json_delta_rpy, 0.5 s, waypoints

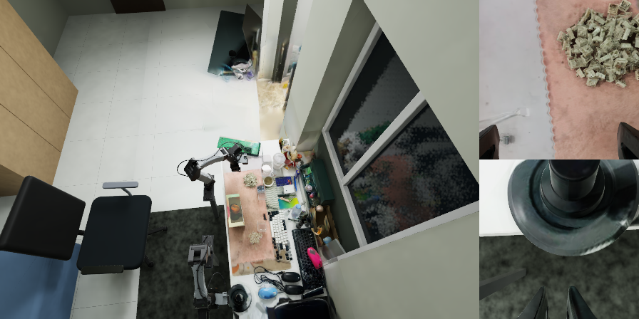R 97 -502 74, 50 8 -86, 6 -100 -5, 16. L 236 344 126, 42 2 -91, 0 -100 -2, 81. Camera 208 -498 1750, 2 48 -88, 100 -4 0

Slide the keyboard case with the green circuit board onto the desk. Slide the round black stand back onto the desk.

{"right": {"position": {"x": 2.0, "y": -10.0, "z": 6.0}, "rotation": {"roll": -1.9, "pitch": -1.5, "yaw": 0.8}, "grip": 0.17}, "left": {"position": {"x": -0.7, "y": 51.3, "z": 6.8}, "rotation": {"roll": -1.5, "pitch": -3.4, "yaw": -5.8}, "grip": 0.81}}
